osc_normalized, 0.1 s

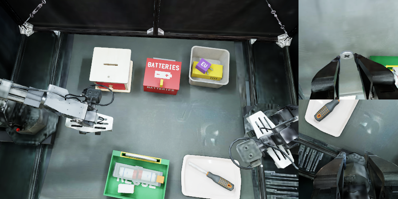R -88 -302 224, -7 12 -99, 88 47 0, 31. L -45 209 92, -4 2 -100, -4 -100 -2, 23. Camera -182 12 923, 30 0 -95, 4 -100 1

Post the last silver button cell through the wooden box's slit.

[0.000, 0.000, 0.000, 0.000, 0.000, 0.000, 0.11, 0.040, -0.003, 0.010, 0.007, -0.020, 0.004, 0.67]
